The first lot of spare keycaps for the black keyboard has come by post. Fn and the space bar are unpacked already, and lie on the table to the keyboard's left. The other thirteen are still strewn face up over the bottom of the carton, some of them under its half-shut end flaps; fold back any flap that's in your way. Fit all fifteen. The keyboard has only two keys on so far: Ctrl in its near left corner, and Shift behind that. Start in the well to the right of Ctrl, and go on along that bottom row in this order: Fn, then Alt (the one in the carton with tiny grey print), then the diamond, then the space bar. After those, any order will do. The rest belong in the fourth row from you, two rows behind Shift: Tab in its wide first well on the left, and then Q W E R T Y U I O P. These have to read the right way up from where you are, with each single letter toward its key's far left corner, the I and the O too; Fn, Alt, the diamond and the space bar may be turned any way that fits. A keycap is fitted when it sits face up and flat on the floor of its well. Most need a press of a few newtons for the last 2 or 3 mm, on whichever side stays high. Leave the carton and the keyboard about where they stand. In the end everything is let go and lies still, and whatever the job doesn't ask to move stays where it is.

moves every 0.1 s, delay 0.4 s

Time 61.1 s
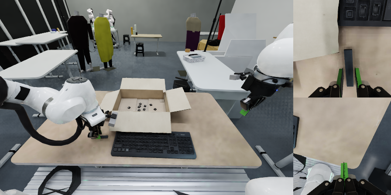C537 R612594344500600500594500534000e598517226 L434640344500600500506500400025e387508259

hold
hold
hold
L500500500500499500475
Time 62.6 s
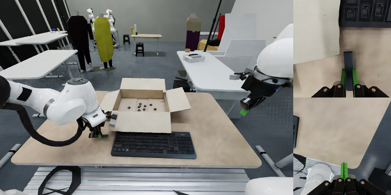C537 R612594344500600500594500534000e598517226 L435638345500600501507501400014e387508259

L531495490500502500490
L535500487
L535500489501501500490
L534499490
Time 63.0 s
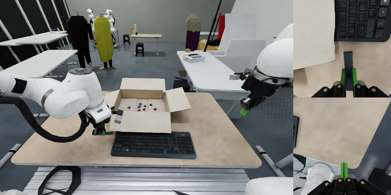C537 R612594344500600500594500534000e598517226 L445629340500600502505502400014e385509253

L534499489501501500490
L534500488500502500490
L534500489501502500490
L533499489
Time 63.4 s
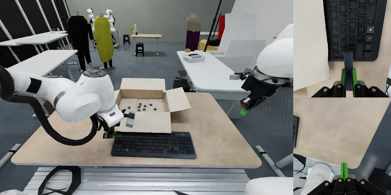C537 R612594344500600500594500534000e598517226 L459628335500600503503503400014e388509256

L533500489501501500490
L532501490
L530502491501501500490
L520501495
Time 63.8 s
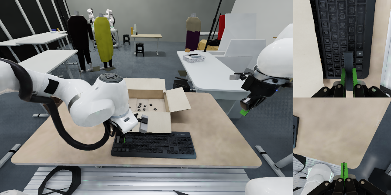C537 R612594344500600500594500534000e598517226 L473628330500600504500504400014e393508260

L510507497
L505512499
L506515499
L505511499
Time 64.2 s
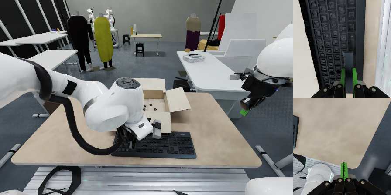C537 R612594344500600500594500534000e598517226 L486629326500600505498505400014e398508265

L503507500
L503506500501501500490
L503506500
L502506499
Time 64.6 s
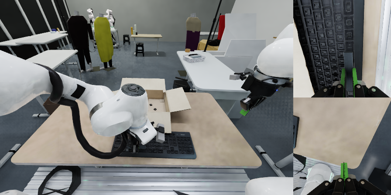C537 R612594344500600500594500534000e598517226 L489634325500600505498505400014e402509269

L502506499
L502505500
L501503500
hold
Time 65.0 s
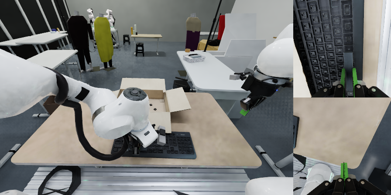C537 R612594344500600500594500534000e598517226 L490637324500600505497505400014e403509271

hold
hold
hold
hold
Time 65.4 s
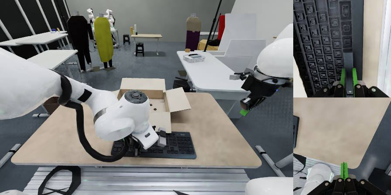C537 R612594344500600500594500534000e598517226 L490639324500600505497505400014e405509272

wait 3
L500500500
L500501500
L500502500
L500504500
L501506501
L502507501
L501505501
L501502501
hold
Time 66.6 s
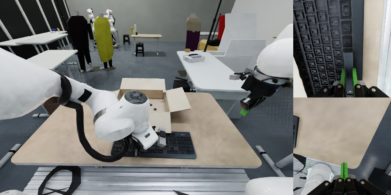C537 R612594344500600500594500534000e598517226 L490640324500600506497506400014e405509272

hold
L500499501500500500514
L500498501500500500508
L500495501500500500508
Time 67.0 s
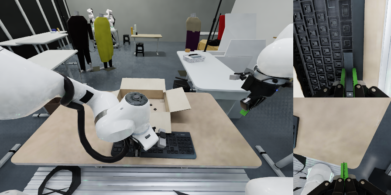C537 R612594344500600500594500534000e598517226 L490641324500600506497506400014e405510273

L500493500
L500495499
L500498499
hold
